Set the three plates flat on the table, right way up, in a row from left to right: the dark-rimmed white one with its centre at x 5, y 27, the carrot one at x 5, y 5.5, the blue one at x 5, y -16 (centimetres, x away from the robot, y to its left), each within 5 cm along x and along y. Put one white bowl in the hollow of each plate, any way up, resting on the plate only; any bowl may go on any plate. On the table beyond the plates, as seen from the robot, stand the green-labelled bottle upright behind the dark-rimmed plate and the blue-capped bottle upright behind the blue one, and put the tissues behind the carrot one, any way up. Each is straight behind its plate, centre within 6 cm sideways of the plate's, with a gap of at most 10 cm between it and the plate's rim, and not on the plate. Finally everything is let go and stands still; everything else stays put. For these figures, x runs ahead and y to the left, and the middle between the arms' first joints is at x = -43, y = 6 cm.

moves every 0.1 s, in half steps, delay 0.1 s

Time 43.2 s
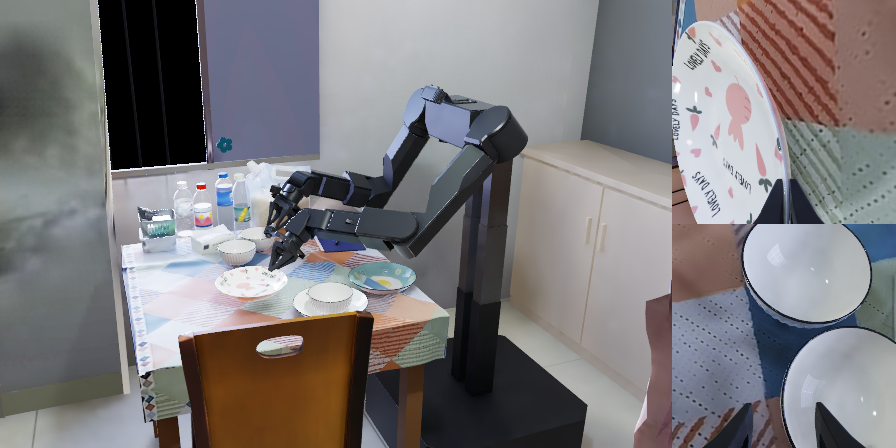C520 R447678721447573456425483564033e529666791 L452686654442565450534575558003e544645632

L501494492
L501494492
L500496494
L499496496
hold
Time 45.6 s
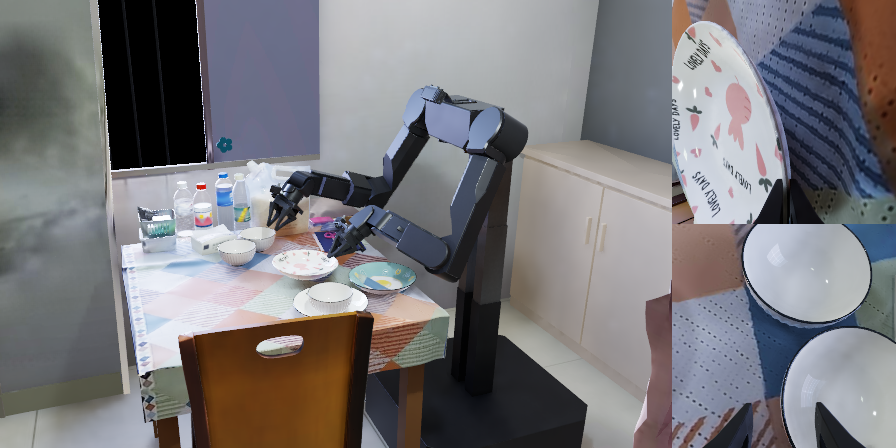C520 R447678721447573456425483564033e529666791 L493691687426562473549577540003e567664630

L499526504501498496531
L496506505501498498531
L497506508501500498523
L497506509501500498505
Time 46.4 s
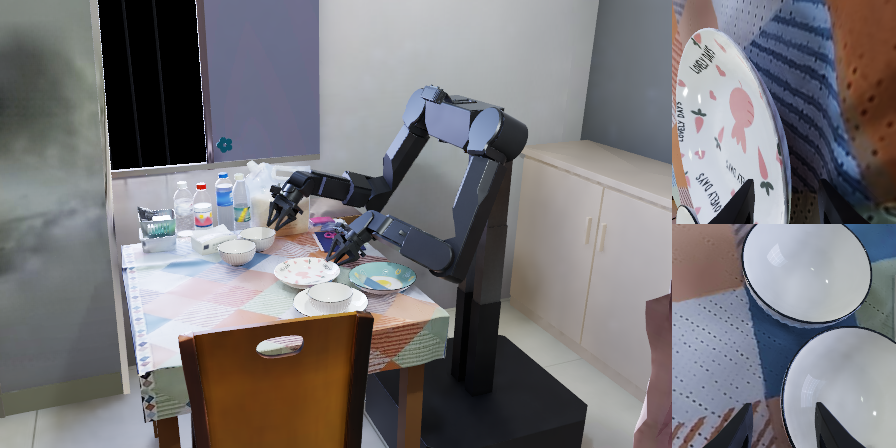C520 R447678721447573456425483564033e529666791 L493695687427563473550576542033e569666631

L500504500
hold
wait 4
R498512499 L513492505
R496526499 L526482510
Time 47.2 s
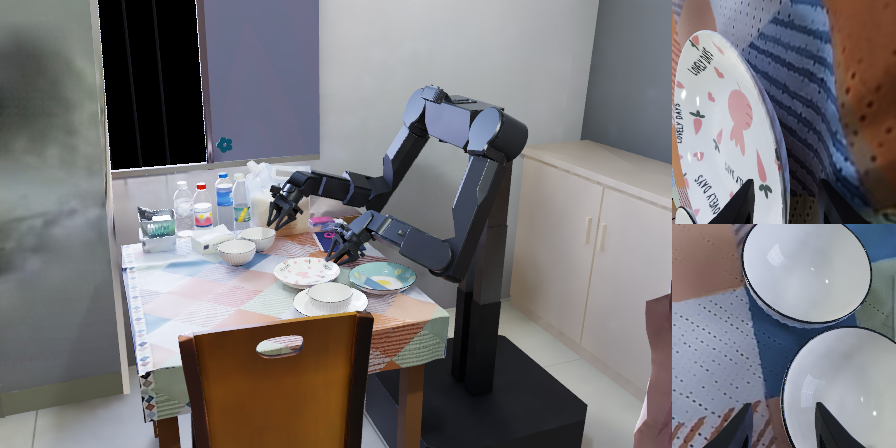C520 R446678721447572456425483564033e529666791 L493695687428563472550576542033e569666632

R491546501 L539466510
R490564498 L549458507e538516495
R493566495502500494500 L542450479e547510477
R495562496503500492500 L539452446
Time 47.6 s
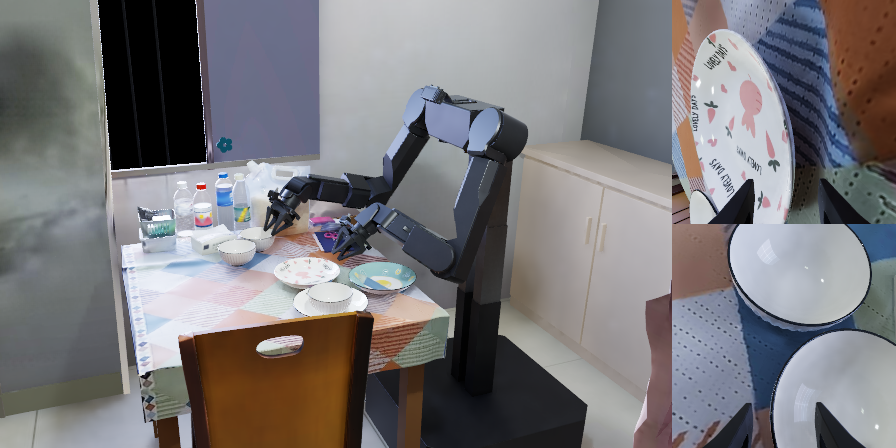C520 R443684721445571456425482564033e529666791 L499689688427563472550576541033e572667631

R498546495 L541448404
R501532492 L548446387
R504518489501498498467 L554452375e593466402
R505512487501498498467 L559458379e606460407
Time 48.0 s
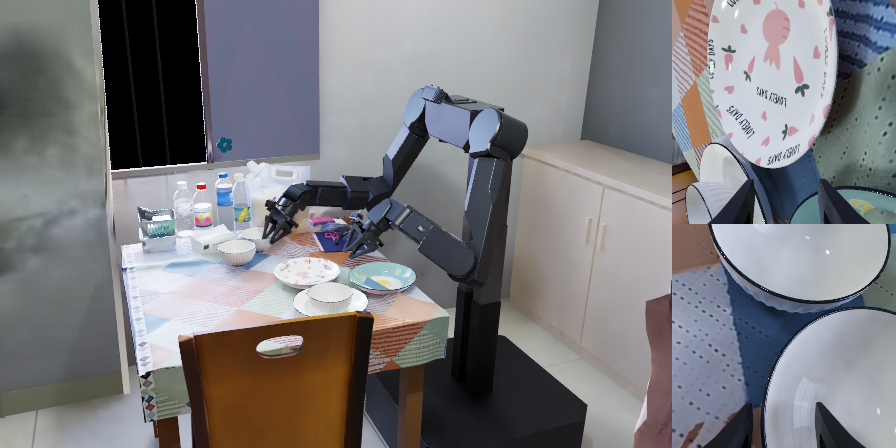C520 R442691722446573457425482564026e529666790 L507680671428563472551576541033e583663618

R507510488501498498482 L572474384
R506512489501498498495 L571478381
R506512489499500497495 L568474378
R506510489499500497495 L570474379
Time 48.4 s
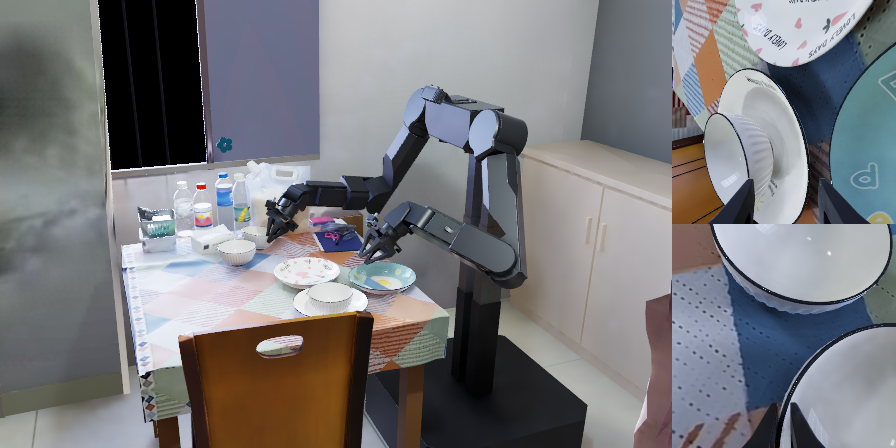C520 R442691722446573457425482564006e529666790 L518676648427563473550576542033e602651600

R512498490 L571476381
R517488494 L569474381e609372440
R531468486 L564478394e594376458
R539450480 L557482408
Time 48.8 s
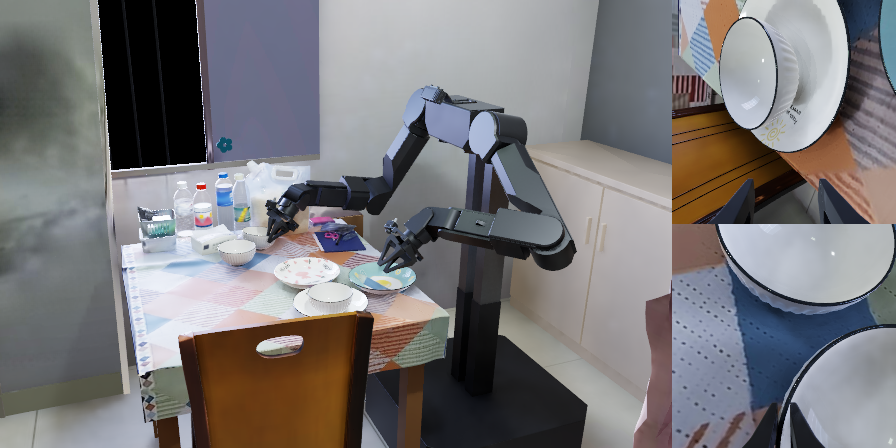C520 R444690722447574459425482564006e530667790 L530672625427563473549576543033e622630586

R544432467494496504495 L543486435
R540418461493496508495 L534490447
R529424468492498510495 L520498475
R525438473493498508495 L513498488
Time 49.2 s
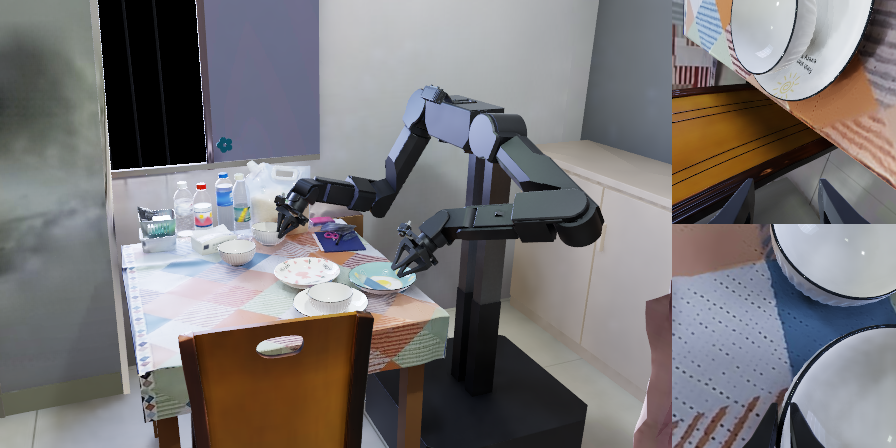C520 R452684718449576460424482563006e532669788 L537669614427562473549576542033e631614582

R514460486493498506495 L505500498
R505470491493498506495 L505500498
R504478495 L505500498
R503480497 L505498498
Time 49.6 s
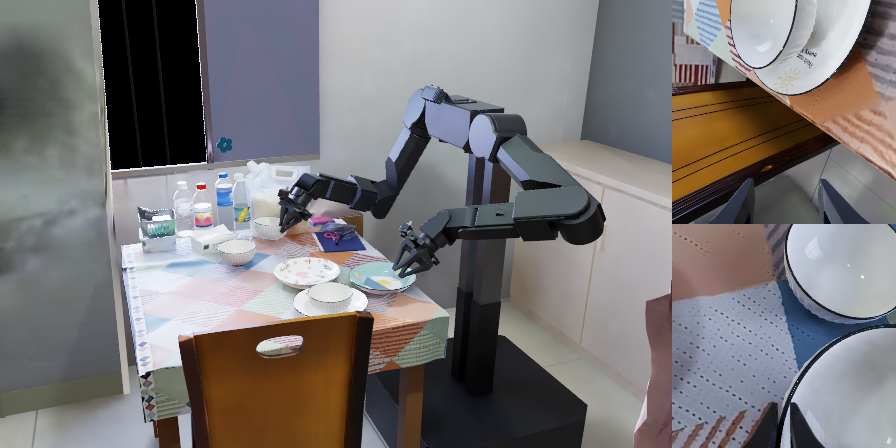C520 R454680716448575459425482563006e533670787 L537669614427563472550576542033e631612582

R503480497 L505500498
R503480497 L505498498
R501484498
R497490501
R497494503
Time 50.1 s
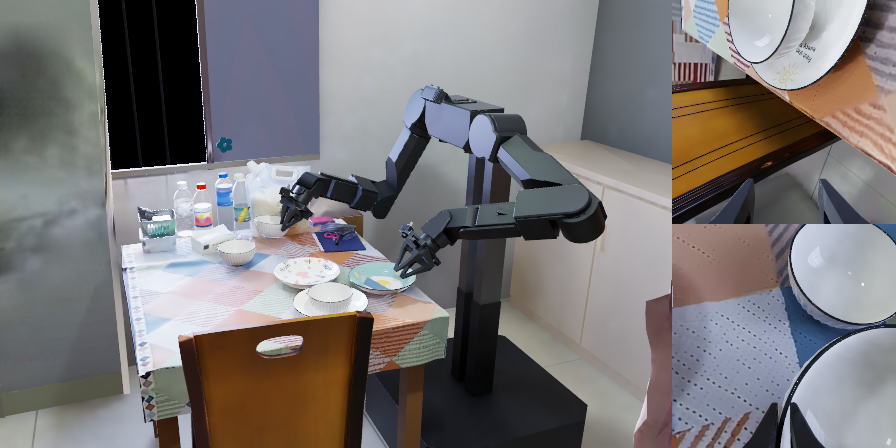C520 R455678715447573457424482563006e533670787 L538669613428563472550576541033e631612582

R499496502
hold
hold
hold
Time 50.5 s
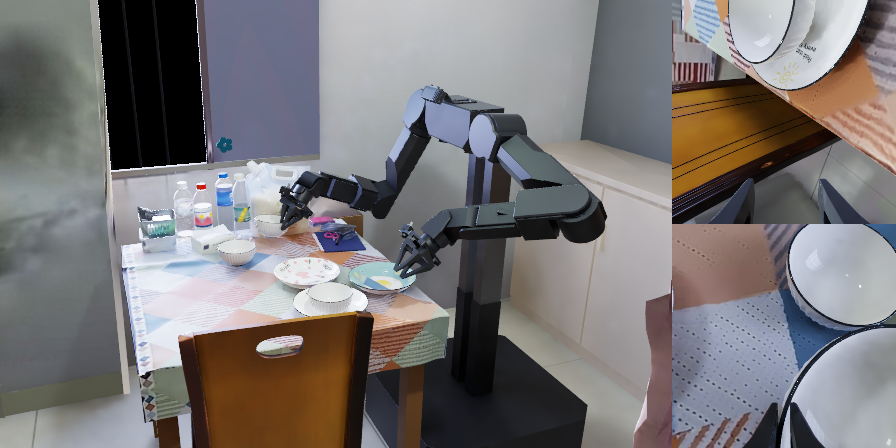C520 R454677715447573457424482563006e533670787 L538669613428563472550576541033e631612582

hold
R511500487500492500495
R523498472500486500495
R545494446502474501495
R564494423502462501495
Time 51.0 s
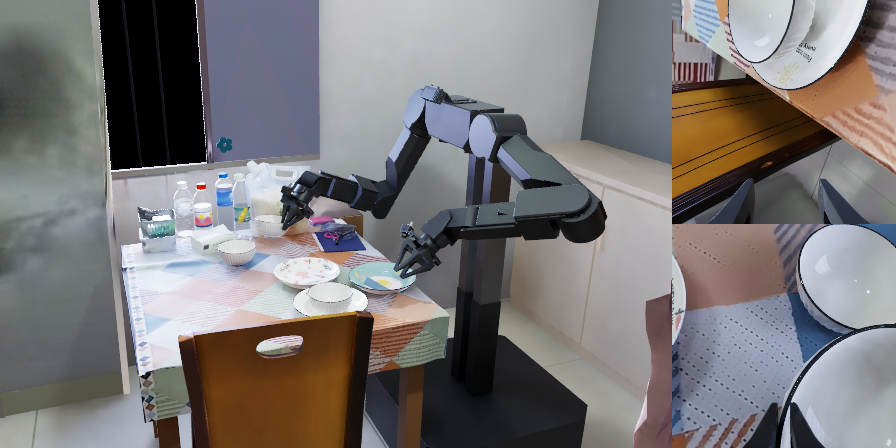C520 R457677713449573454421482559006e533670787 L538669613428563472550576541033e631611582

R581492402500454500495
R584488392500450500495
R585480384499446502495
R585480384499446502495
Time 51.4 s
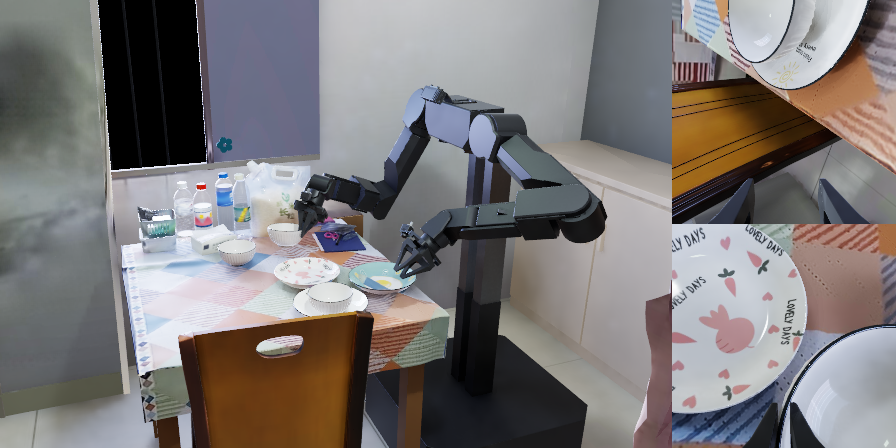C520 R473676695468574441406483530006e530669783 L538669613428563472550576541033e631611582

R575498395499456502495
R564518406500466500495
R542550430503480497495e488500462
R525566443505492498495e499504468
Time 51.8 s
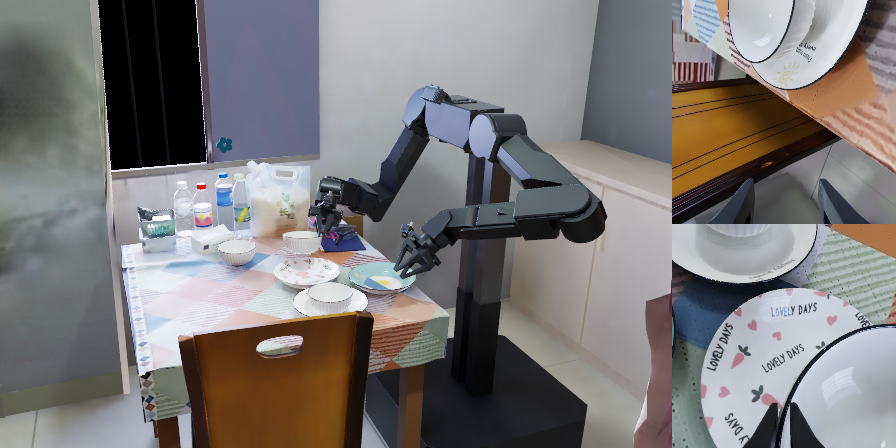C520 R488675676485571431402482503006e526668774 L538669613428563472550576541033e631611582

R509566469507498498495
R510554478
R506548489
R506550496505500498495
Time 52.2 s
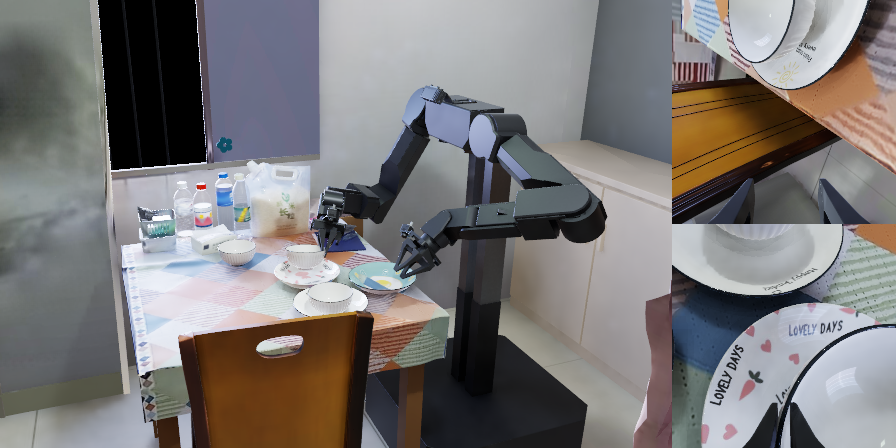C520 R489682670486571431402481501006e526669771 L538669613428563472550576541033e631611582

R508538496505500498528
R508524496505498498528
R506516496503498497522
R506518496
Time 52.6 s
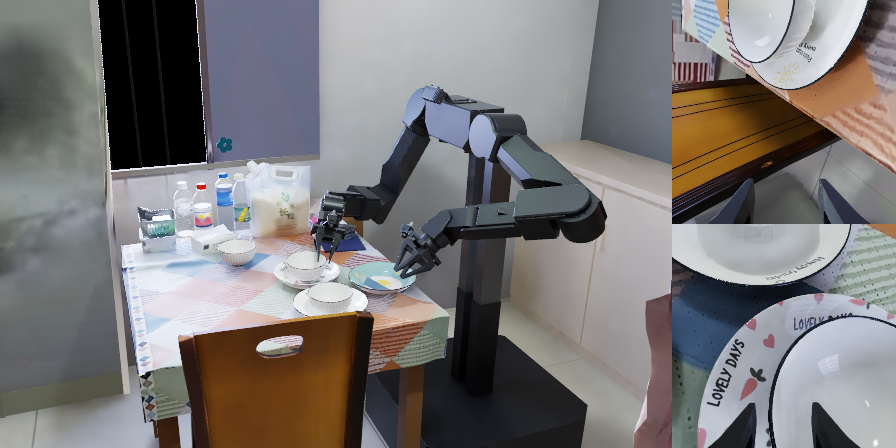C520 R489686670486572432402482501031e527670771 L538669613428563472550576541033e631611582

R505518498
R505518498
R505514498
R503508499
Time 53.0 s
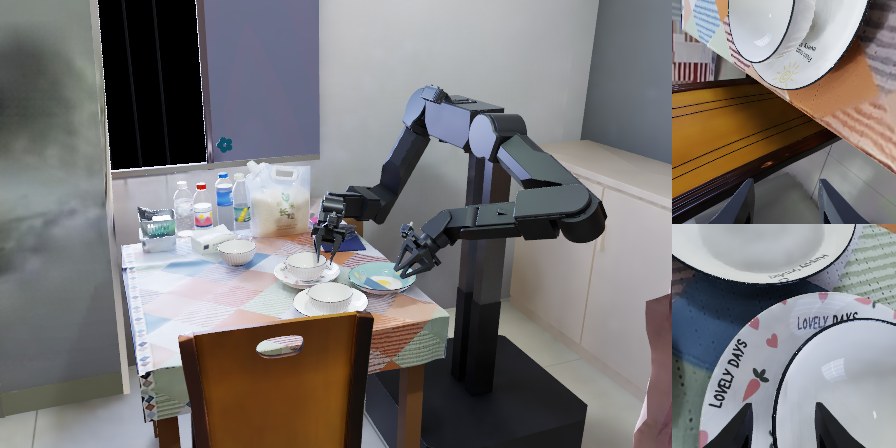C520 R490687669487572432402483500033e527670770 L538669613428563472550576541033e631611582

R500504500
hold
hold
hold
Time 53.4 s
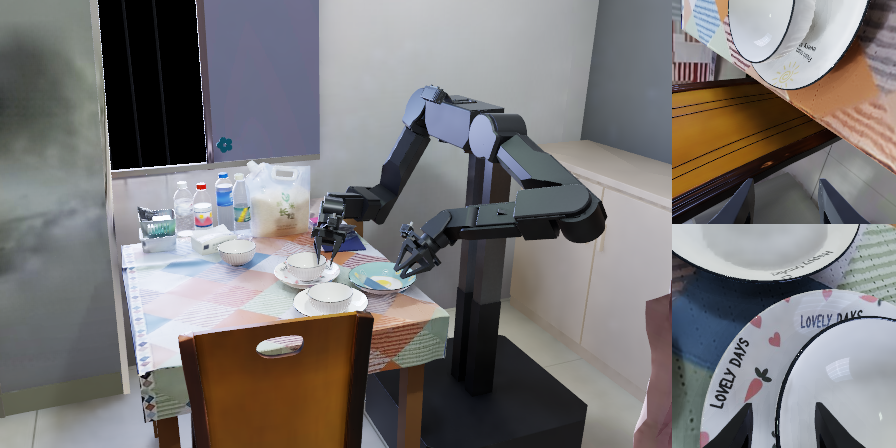C520 R490688669487573433401483500033e527670770 L538669613428563472550576541033e631611582

hold
R503486503
R505470508
R513448511499500504500
R515432516497498508500
R531444520495494513500
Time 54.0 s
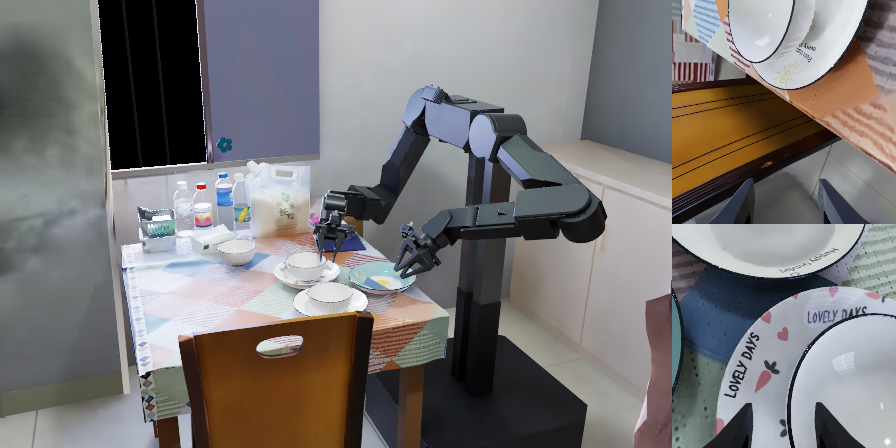C520 R492684670488575435401483499033e527670771 L538669613428563472550576541033e631611582

R540464525497492520500
R570490541504488529500
R589500547508484535500
R617498541507476539500
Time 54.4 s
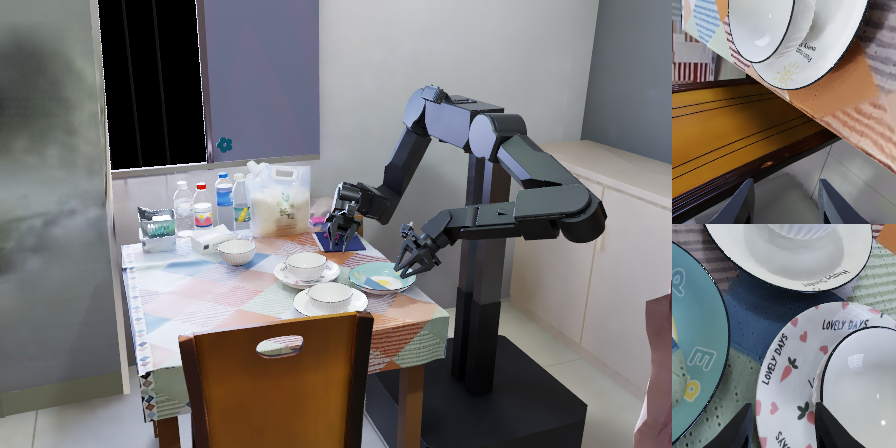C520 R502679674482573434405470493033e532672775 L538669613428563472550576541033e631611582

R620494538506476543500
R629494538505474540500
R630498539505474538500
R629498538505474538500
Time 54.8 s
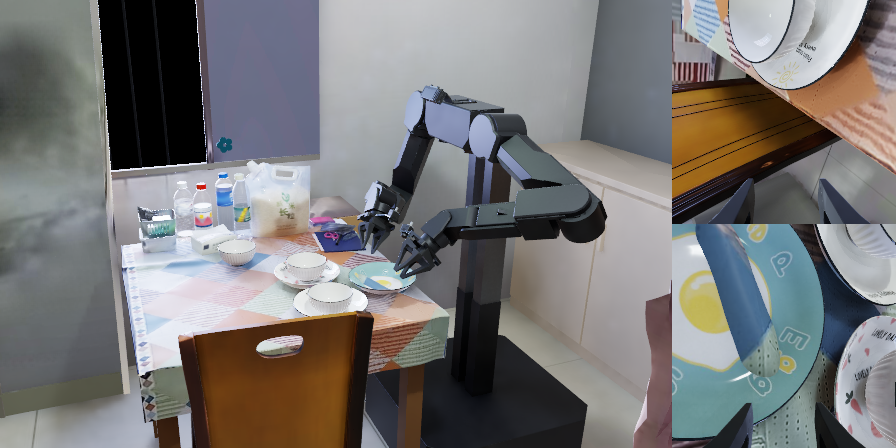C520 R527682681468570436423442474033e544675783 L538669613428563472550576541033e631611582

R629498537506474536500
R614498533506476530500
R599498528504480525500
R560504516501486520500
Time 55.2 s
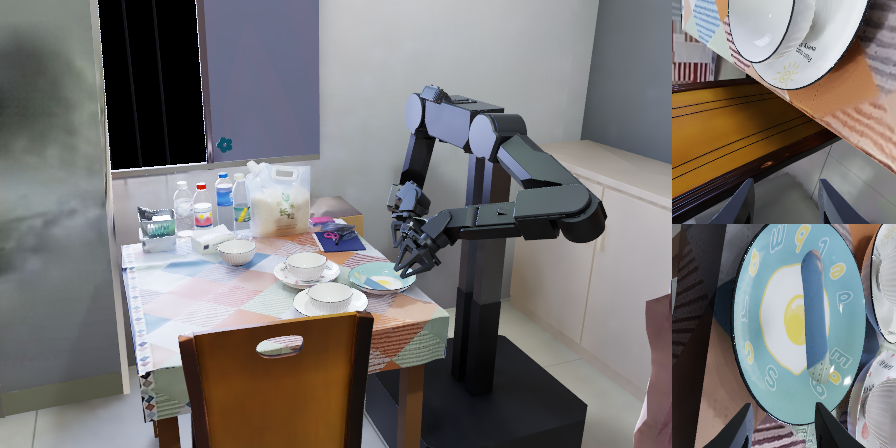C520 R548683685460564434445426461033e552677788 L538669613428563472550576541033e631611582

R545514506503488510500
R506520496504496508500
R491526488
R486522493
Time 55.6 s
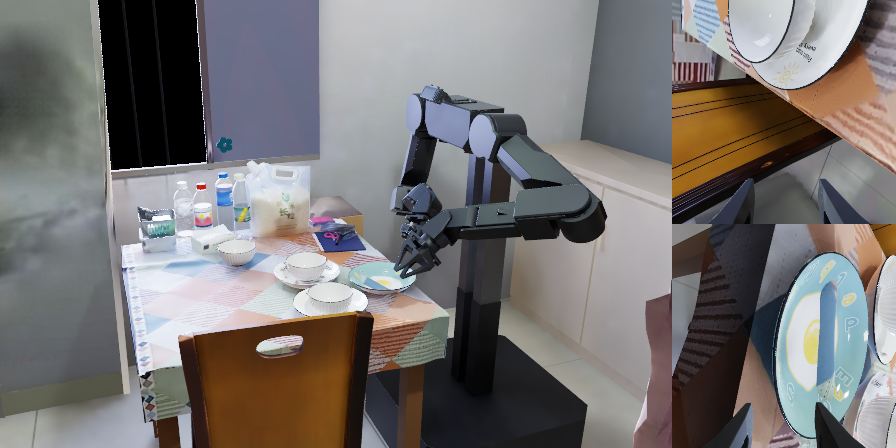C520 R554685685462563432449425458033e553677788 L538669613428563472550576541033e631611582

R489506496
R494496498
R494496498
R494496500
R494496500
R494498500
